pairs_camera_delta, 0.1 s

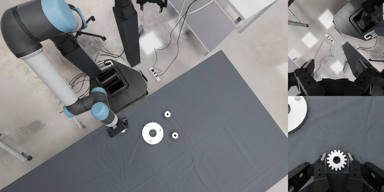R -139 214 873, 25 51 82, -82 56 -10, 39. L 38 -443 704, -1 18 98, -99 -14 2, 85. Camera 926, 0 -17 -99

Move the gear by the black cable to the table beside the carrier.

R: position x=+0 y=-2 z=-9 grip=-21 | L: position x=+0 y=+0 z=+0
